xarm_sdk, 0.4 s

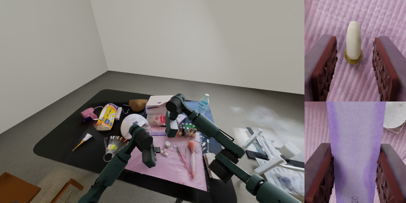R 560 -99 86, 1 13 -99, -100 1 0, 19. L 440 -16 26, 3 -31 -95, -100 -10 0, 20. Base. Camera 156 0 654, 79 -1 -61, -1 -100 0
right.set_servo_cartesian([560.3, -98.7, 86.2, -179.8, 7.7, -90.3])
right.set_gripper_position(191)
left.set_servo_cartesian([439.5, -16.1, 25.6, -180.0, -18.0, -84.3])
left.set_gripper_position(197)
base.move(0.0, 0.0, 0.0)

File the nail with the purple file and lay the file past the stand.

right.set_servo_cartesian([564.2, -80.9, 62.5, -180.2, 7.6, -90.2])
right.set_gripper_position(0)
left.set_servo_cartesian([439.3, -8.0, 46.8, -180.0, -17.7, -84.2])
left.set_gripper_position(198)
